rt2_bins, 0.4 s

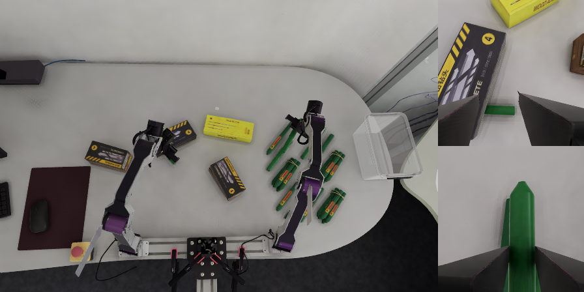R 503 -415 89, 30 -1 -95, -56 -81 -17, 25. L 399 149 160, 35 -28 -90, -69 -73 -4, 38. Camera -7 14 1301, 33 -6 -94, -2 -100 5

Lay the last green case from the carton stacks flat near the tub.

0 136 86 114 106 138 114 255 131 152 122 155 111 108 148
